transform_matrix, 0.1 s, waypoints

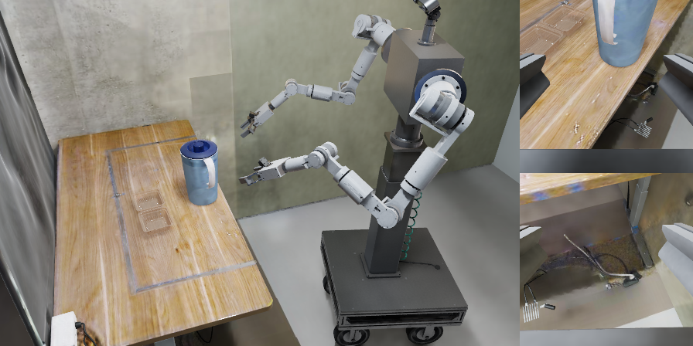R 744 -439 113, 73 1 -68, 1 -100 0, 74. L 724 201 279, 65 -54 -54, -65 -76 -1, 74. Base. Camera 745 1659 1288, -4 -82 -56, -100 5 0
right matrix: 0.679 0.014 0.734 0.744 0.006 -1.000 0.014 -0.439 0.734 -0.005 -0.679 0.113; gripper: 0.074
left matrix: 0.404 -0.645 0.649 0.724 -0.353 -0.764 -0.540 0.201 0.844 -0.011 -0.537 0.279; gripper: 0.074
base: 0.000 0.000 0.000

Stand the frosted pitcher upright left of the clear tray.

right matrix: 0.679 0.014 0.734 0.744 0.007 -1.000 0.012 -0.438 0.734 -0.004 -0.679 0.113
left matrix: 0.409 -0.638 0.652 0.724 -0.345 -0.770 -0.536 0.201 0.844 -0.006 -0.536 0.280
base: 0.013 0.016 -0.038
